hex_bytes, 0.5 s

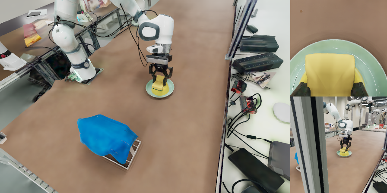R 21 588 618, -16 93 -34, -91 -1 41, 48. Camera 651, -9 75 66, 99 12 0

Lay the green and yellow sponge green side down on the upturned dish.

80180B7DB7FC7F87FF000
